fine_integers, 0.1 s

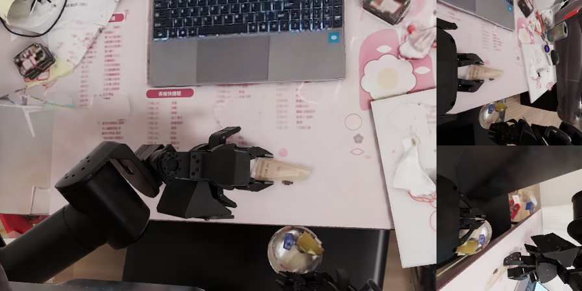R -5 -113 -3, 26 79 -56, 95 -31 0, 4. L 183 -73 18, 1 -64 -77, -100 4 -4, 38. Camera 153 -203 853, 8 25 -97, 2 -97 -25
-543,-11279,-264,-19228,-13947,-10210,363,18285,-7257,1762,17766,-18728,6869,3810

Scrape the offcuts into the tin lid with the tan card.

-543,-11279,-264,-19212,-13960,-10186,0,10977,-7636,1929,17622,-18669,6749,3266
